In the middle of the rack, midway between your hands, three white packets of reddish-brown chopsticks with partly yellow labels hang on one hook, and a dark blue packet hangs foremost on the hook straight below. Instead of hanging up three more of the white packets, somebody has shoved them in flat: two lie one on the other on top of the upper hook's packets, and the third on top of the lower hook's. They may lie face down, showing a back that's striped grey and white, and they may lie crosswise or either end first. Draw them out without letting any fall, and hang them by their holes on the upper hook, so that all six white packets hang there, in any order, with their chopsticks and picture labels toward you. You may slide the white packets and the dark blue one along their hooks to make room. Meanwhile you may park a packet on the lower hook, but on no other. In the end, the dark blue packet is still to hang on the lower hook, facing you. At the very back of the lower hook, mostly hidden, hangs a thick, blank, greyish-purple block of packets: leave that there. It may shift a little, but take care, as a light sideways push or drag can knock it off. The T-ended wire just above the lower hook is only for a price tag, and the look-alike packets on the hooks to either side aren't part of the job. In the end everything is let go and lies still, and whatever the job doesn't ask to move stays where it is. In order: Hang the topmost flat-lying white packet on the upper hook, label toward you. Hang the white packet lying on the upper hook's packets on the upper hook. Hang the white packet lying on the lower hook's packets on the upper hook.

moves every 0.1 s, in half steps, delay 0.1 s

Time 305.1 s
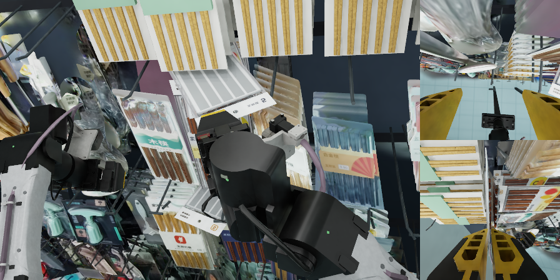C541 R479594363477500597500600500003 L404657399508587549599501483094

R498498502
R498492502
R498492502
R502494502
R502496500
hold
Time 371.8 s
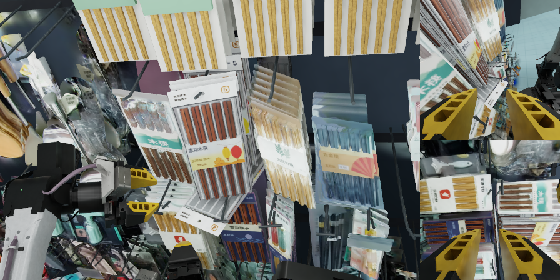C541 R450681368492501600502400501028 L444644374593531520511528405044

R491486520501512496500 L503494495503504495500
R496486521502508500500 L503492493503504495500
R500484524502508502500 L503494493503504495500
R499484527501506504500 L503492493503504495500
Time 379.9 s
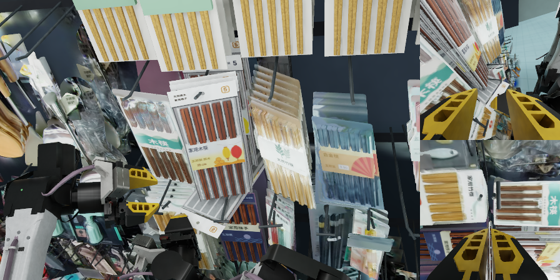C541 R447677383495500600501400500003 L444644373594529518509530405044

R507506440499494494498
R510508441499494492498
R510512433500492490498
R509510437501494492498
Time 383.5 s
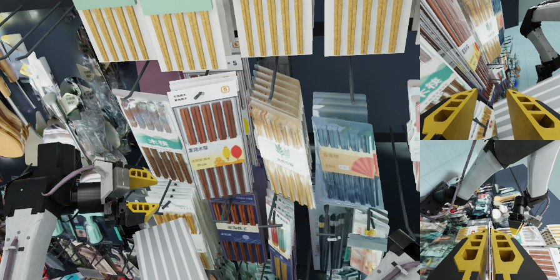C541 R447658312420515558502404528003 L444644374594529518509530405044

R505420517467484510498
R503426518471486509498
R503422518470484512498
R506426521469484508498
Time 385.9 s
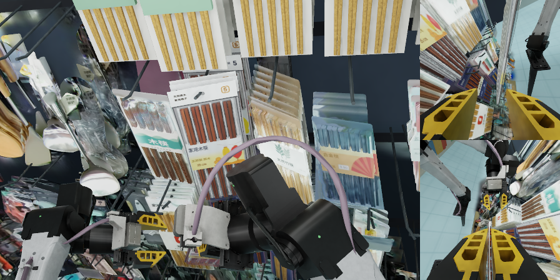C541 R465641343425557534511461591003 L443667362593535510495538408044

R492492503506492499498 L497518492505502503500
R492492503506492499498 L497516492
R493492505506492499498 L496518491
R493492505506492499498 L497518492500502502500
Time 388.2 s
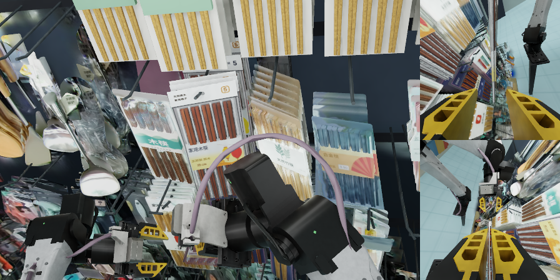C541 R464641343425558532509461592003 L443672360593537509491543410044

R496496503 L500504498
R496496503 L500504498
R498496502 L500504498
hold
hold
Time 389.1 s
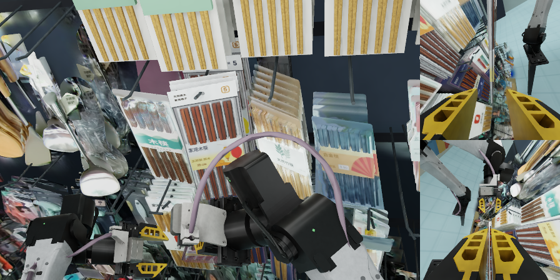C541 R464641344425557532508460591003 L443673360592537508492541409044

L522508500499508486500
L533504504502506489500
L540502497495504493500
L543502488482500493500
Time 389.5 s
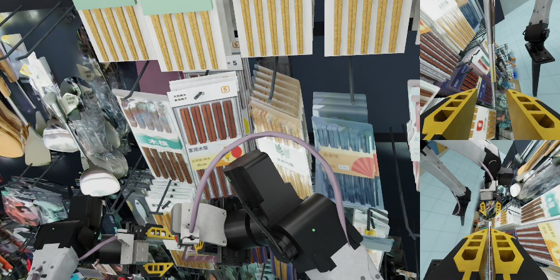C541 R464641344425557532508460591003 L446675362594533507490548413044

L541510491475496498500
L539518493472494501500
L536520498474492503500
L535520502478492504500
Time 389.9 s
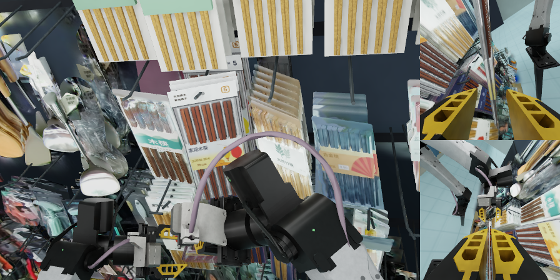C541 R464641344425557532508460591003 L453676360596529505490548413044

L531518503483492505500
L527514505489492504500
L519512507492494503500
L513508506494494503500
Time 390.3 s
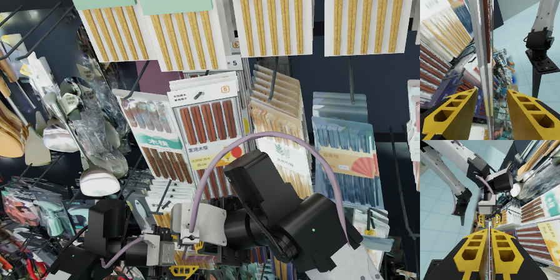C541 R464641344425557532508460591003 L458678360595530504491543410044

L509506504
L507504505
L505502503500498502460
L505500503502500500460
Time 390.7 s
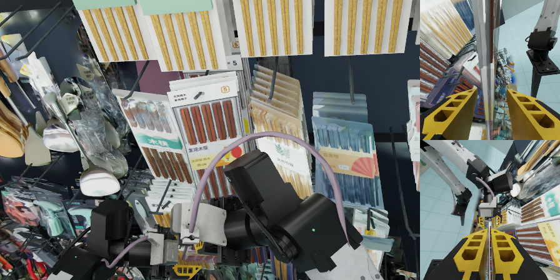C541 R464641344425557532508460591003 L459679361595531506492540409032

L504500501502500500480
L504500501502502500492
L504500499502502500492
L504500499502502500492
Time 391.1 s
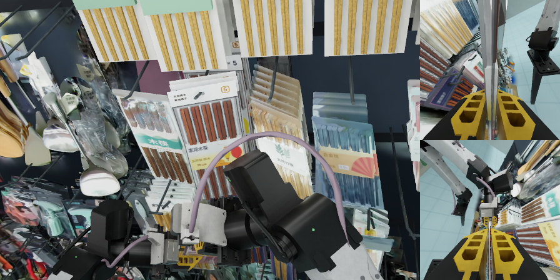C541 R464641344425558532508460591003 L459679361595531506493540409009

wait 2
R500500500502500500534
R500500500502500500534
R502504498500500498519
R501508496 L502494502
R501508496 L500494502
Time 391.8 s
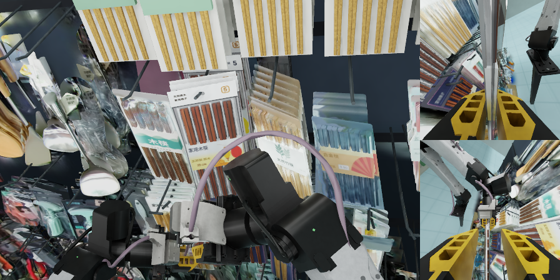C541 R464640344424556533508458591035 L459679361595531506492540408009

R502508498 L500494502
R515498493 L500494500
R528490487 L500494500
R537484481 L500494500
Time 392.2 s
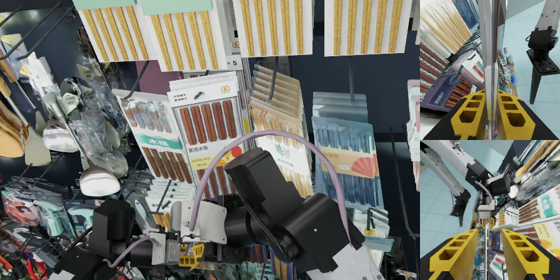C541 R465638344424556534509458590035 L460680361595531505492539408009

R537484477 L500494500
R530480476498492500500 L503494504495498497492
R526480477498490502500 L505496505485498495492
R511480480504482511500 L509498503472496493492
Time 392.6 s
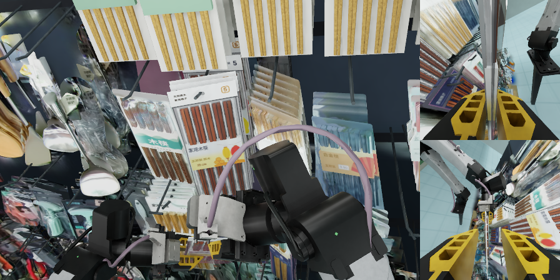C541 R472633341425556537511457589035 L460679361595530506493540409009

R494486487507474517500 L510502500460496493492
R483490483510468521500 L513488492452498490492
R479490475510464523500 L516476485447500487492
R481494471508464523500 L518454474444502484492
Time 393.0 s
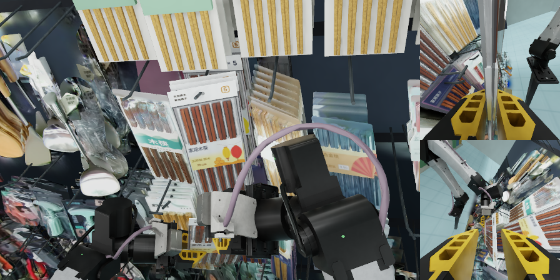C541 R474628341419546535509450586035 L462678363596527505497526404009

R483494471508466523500 L518440466440502482492
R486502476503474516500 L518424462440504482492
R489508482498482511500 L515408461442502480492
R492512487493488505500 L511420472459502485492
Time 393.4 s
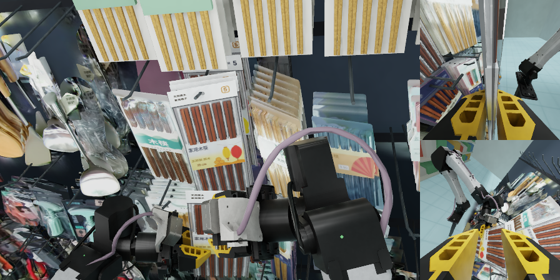C541 R472625338411536527503444583035 L465672358598519497497499400009

R495516493491494504500 L508410474461502485492
R495518497490496502500 L508404474461502485492
R498520498490496500500 L506412479469502485492
R498520498488498500500 L503408481469502485492
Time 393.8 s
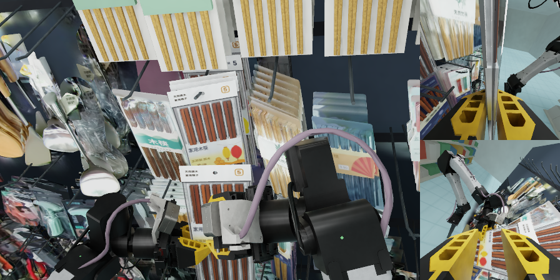C541 R471624337409534525501442582035 L467662354599511493495480402009

R498520498488498500500 L500412488471500487492
R498522498486498501500 L500418490476500488492
R498522498486498501500 L498426502482500491492
R498522498486498501500 L496438511489500494492
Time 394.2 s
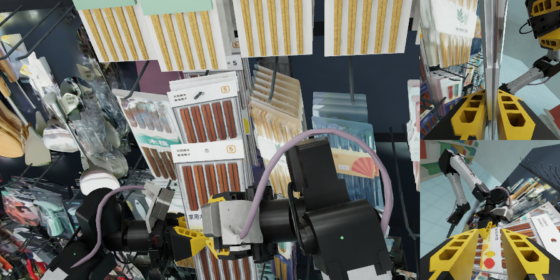C541 R471624337409534525501442581035 L468652353600504491493467406009

R498522498486498501500 L495440515495500493492
R498522498486498501500 L493450519497500494492
R498518498490498500500 L493458516
R500510498492500499500 L492462514
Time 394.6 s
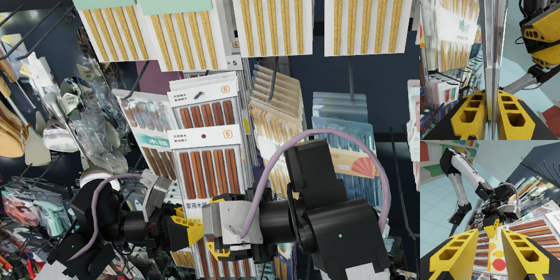C541 R471626337409535524500444583035 L468647354599502489491462408009

R500506498 L492460512505498495492
L493460516505498495492
L493460518505496495492
L493462518505496495492
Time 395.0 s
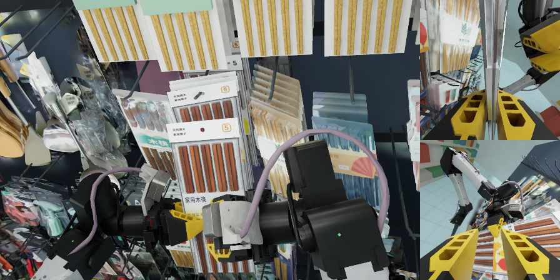C541 R471627337409535523500445584035 L468645356599502489490461409009

L492464512505496495492
L493468507506498497492
L493470505508498497492
L493470505508496497492
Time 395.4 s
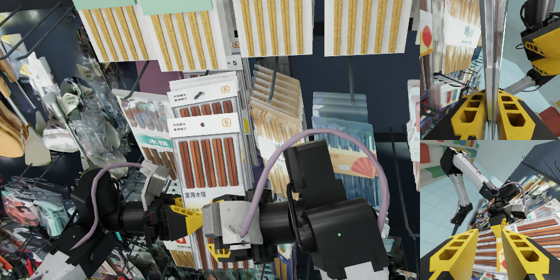C541 R471627337409535523500446584035 L468644358599502489490459409009

L493474505506496497492
L495474505506496497492
L495474507506496497492
L493474507508496497492
L493474505506496497492
L495474505508496497492
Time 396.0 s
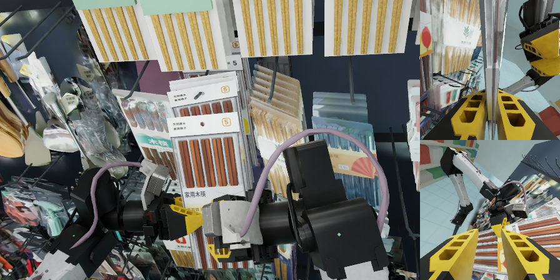C541 R471627337409535523501447585035 L468644357599502488490459409009

L495474505508496497492
L495474505508496497492
L495474505508496497492
L495474505508496497492
L495474505508496497492
L495480505506496497492
L497490505
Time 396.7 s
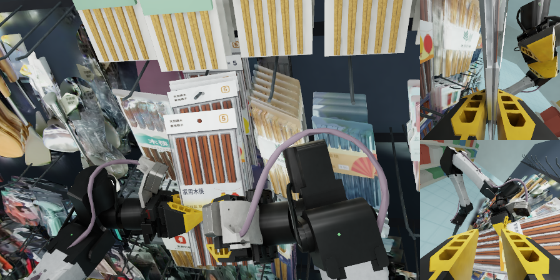C541 R471627337409535523501447585035 L467642358599501489490461408009

L498496502
L498496502
L498496502
L498496502
L498496502
L498496502
L498496502
hold
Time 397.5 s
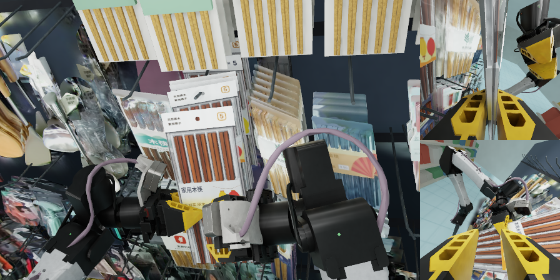C541 R471627337409535523501447585035 L467641358599501490491462408009

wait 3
L499496504
L500492510
L499490514
L499492514
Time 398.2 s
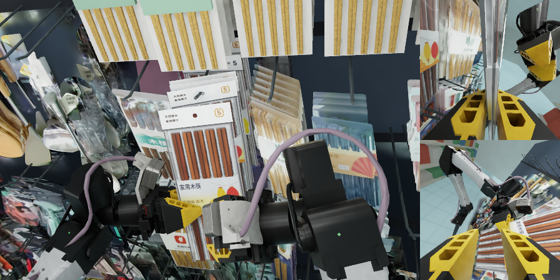C541 R471627337409535523501447585035 L467639360600500491492463408009

L500494512
L502496512
L502494510
L502494512
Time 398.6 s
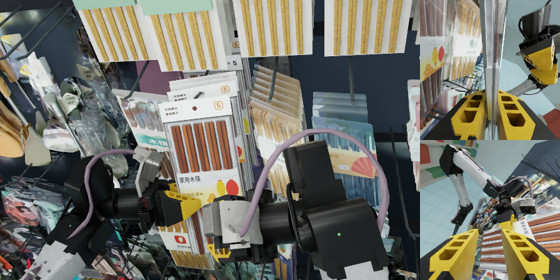C541 R471627337409535523501447585035 L467639362600500491492462408009

L501496508
hold
hold
hold
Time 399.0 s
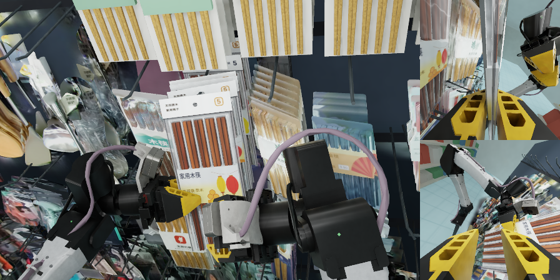C541 R471627337409535523501447585035 L467638363600501491492462408009

hold
hold
hold
hold
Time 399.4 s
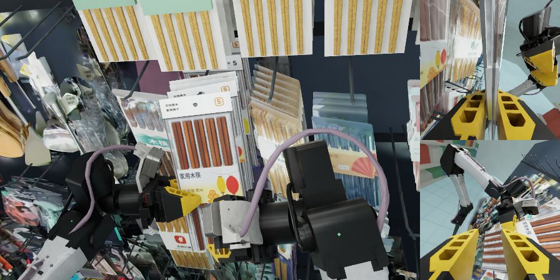C541 R471627337409535523501447585035 L467638363599500490491462408009

hold
L501500504
L500500510
L501500514500498498492
L501500514
L501504514
L503510518494500501492
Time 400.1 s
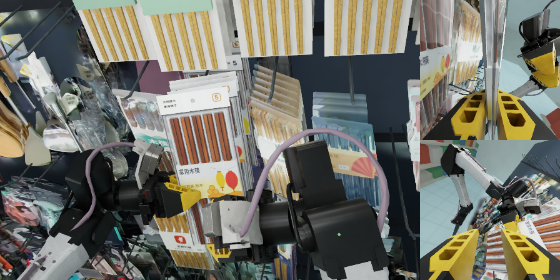C541 R471627337409535523501447585035 L467637366600499491491465407009

L502508512
L502508510
L502508510
L502510514
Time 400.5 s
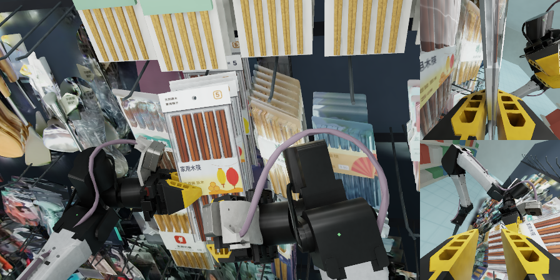C541 R471627337409535523501447585035 L467638368600499491491464407009

L503512516
L502510512
L501508506
L500506502
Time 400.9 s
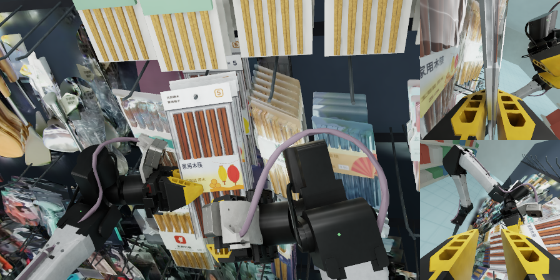C541 R471627337409535523501447585035 L467639370600499491491464407009

L500504500
L500504500
L502504500
L502504500
L500504500
L500504500
L500504500
L500504500
L500504500
L502504500
L502504500
L500504500
L500504500
L500504500
L500504500
L502504500
L502504500
L500504500
L500504500
L500504500
L502504500
L500504500
L503508506
L504512511500500502492
L505516515502498502492
L504516520
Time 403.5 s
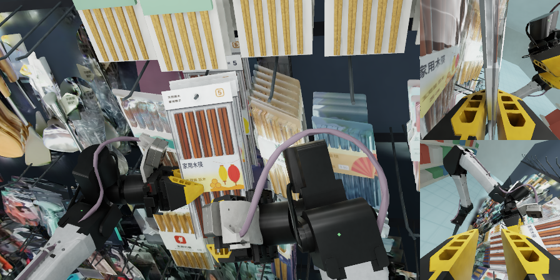C541 R471627337409535523501447585035 L468639371600499491491463408009

L504514520506498501492
L504516520506498501492
L506514521508498501492
L504510524508498501492
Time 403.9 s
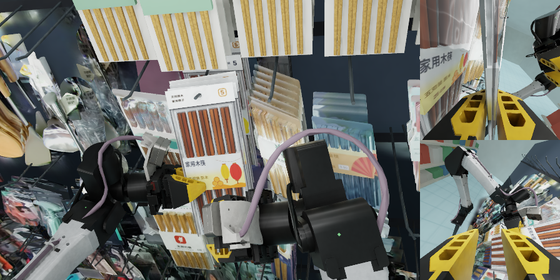C541 R471627337409535523501447585035 L468641373600500491492464407009

L505508526506498501492
L505506528
L505506528502498500492
L505506528
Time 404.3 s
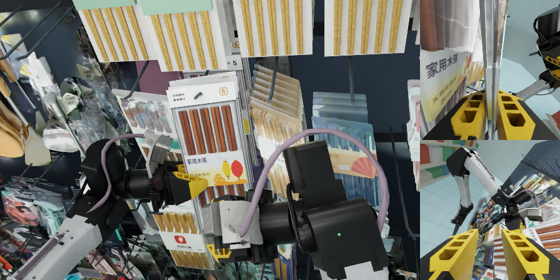C541 R471627337409535523501447585035 L469642377600500491492469405009

L504504524500496500492
L504504524
L505504526
L505504526498496502492
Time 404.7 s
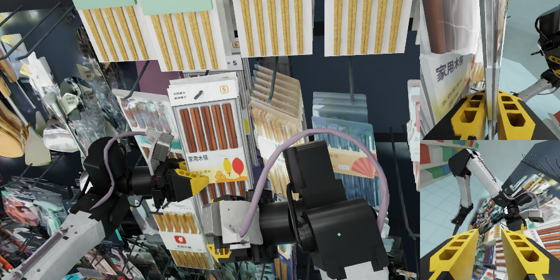C541 R471627337409535523501447585035 L470642379600500491491470405009

L504504522
L503504516
L502504514
L502504512
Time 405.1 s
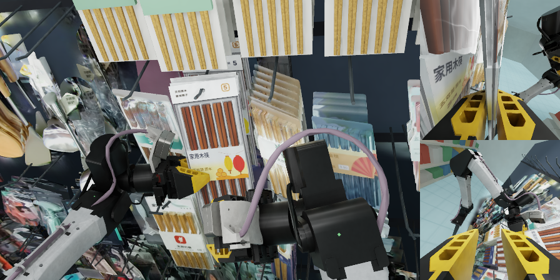C541 R471627337409535523501447585035 L470642380600500491491470405009

L502504512
L502504512
L502504512
L502504512
L502502512
L502504510
L499504508
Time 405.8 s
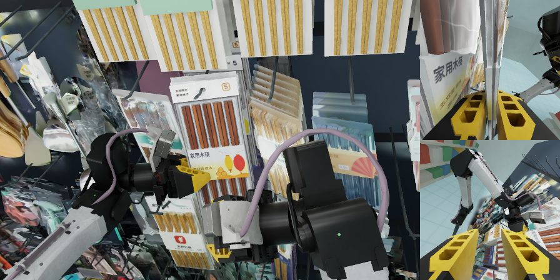C541 R471627337409535523501447585035 L470642380600500491491470405009

L499504508
L499504508
L499504508
L499504508
L499504508
L499502508
L499502506
L501502506
L501502504
L501502504
L501502504
L501502504
L501502504
L501502504
hold
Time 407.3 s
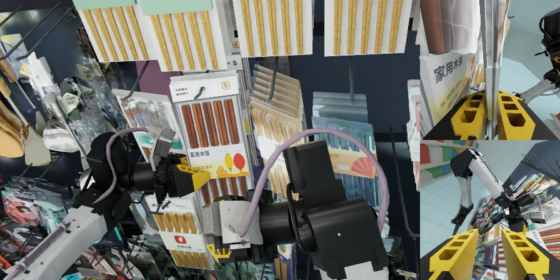C541 R471627337409535523501447585035 L470642381600500492492470405009

hold
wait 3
L500502500498500500514
L500502500498500500510
L500502498500500500506
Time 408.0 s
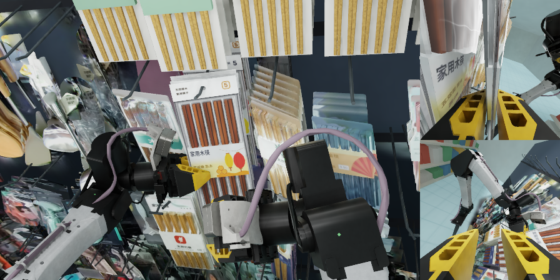C541 R471627337409535523501447585035 L470643382600501494494468405015

L500496488508504499500
L499494484508506499500
L499494484508506499500
L485496482508502497500
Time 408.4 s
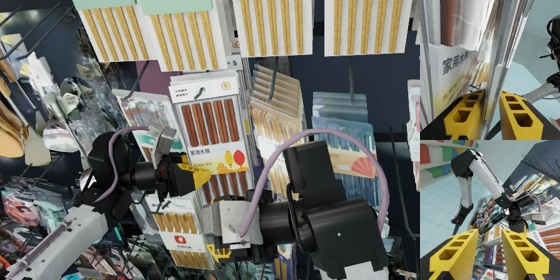C541 R471627337409535523501447585035 L470643383600501496496466406018

L471498483508496497500
L452502480508488497500
L440502474510484498500
L437504477511482502500
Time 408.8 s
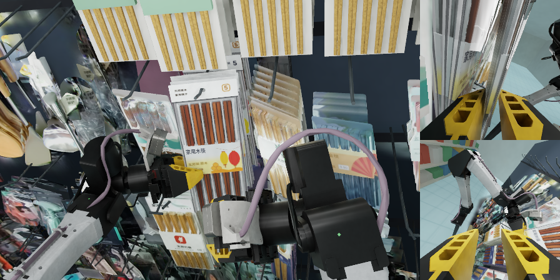C541 R471627337409535523501447585035 L465644384600500503503465406018

L442508480509482506500
L462510482513490506500
L469508485518494509512
L473510487516494511512
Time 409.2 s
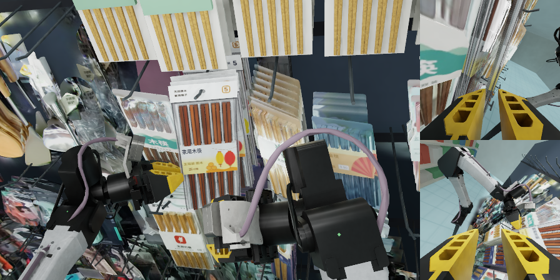C541 R471627337409535523501447585035 L455645385599504516517461410021

L476500488522496510506
L481480483532500510500
L484474480534502508500
L485474482534502508500
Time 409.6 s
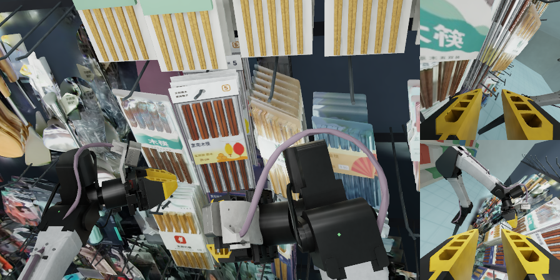C541 R471627337409535523501447585035 L451650386597512523526457413029

L489476484530504507500
L491476483528504507500
L489476484528504509500
L489480484526504508500
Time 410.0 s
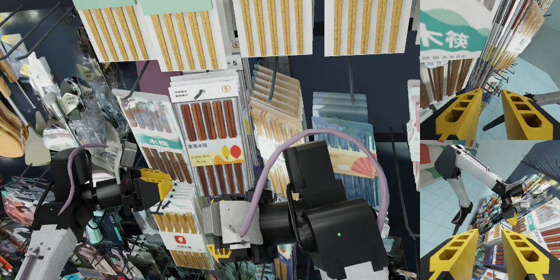C541 R471627337409535523501447585035 L448650386595516526530461413029

L496478487527506505500
L502480487525508502500
L503480485520508500500
L503480485518508501500
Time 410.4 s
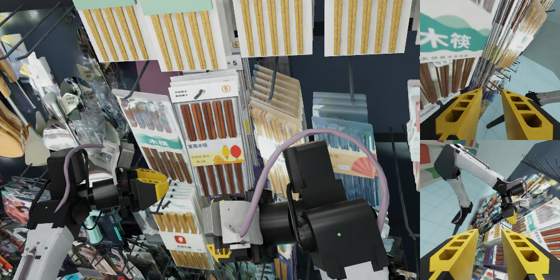C541 R471627337409535523501447585035 L446650386594518528533465412029

L505480485518508499500
L505480485518508499500
L505480485516508499500
L505482483516510499500
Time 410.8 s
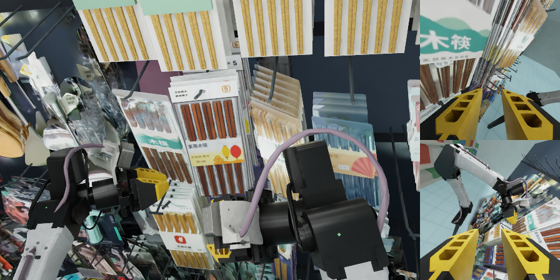C541 R471627337409535523501447585035 L446650386594518528533466412029

L505480483516510499500
L505480483516510499500
L505480485516510499500
L505480485516510497500
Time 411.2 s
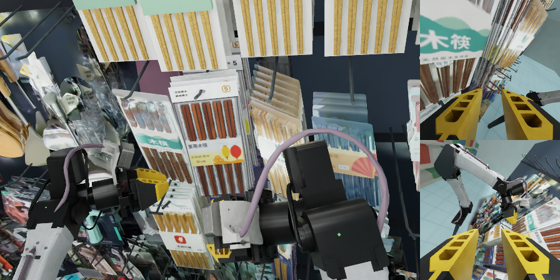C541 R471627337409535523501447585035 L446650386594518528533466412029

L505480485516510497500
L505482485516510497500
L505482485514510498500
L505482483514510498500
L505482483514510498500
L505482483514510498500
L505482483514510498500
L507482482514510498500
L505482485514508498500
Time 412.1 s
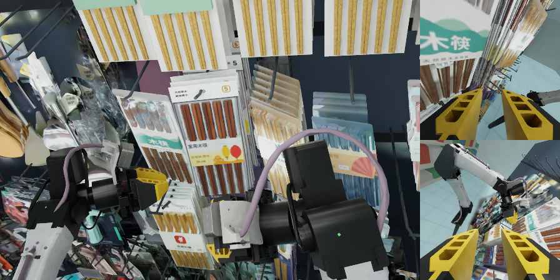C541 R471627337409535523501447585035 L446649386594518528533467412029

L506484487512508498500
L506486487510506498500
L504486487510506498500
L504486487510506498500
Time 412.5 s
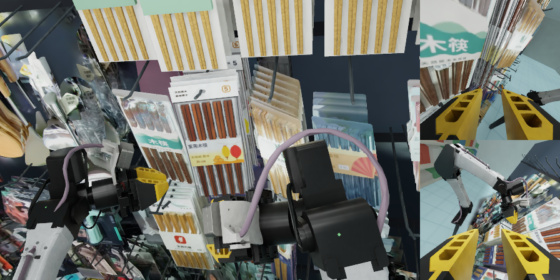C541 R471627337409535523501447585035 L446649386595517527532468411029

L504486487510506498500
L504486487510506498500
L504488487510506498500
L504488489508504499500
L503494491
L503496493
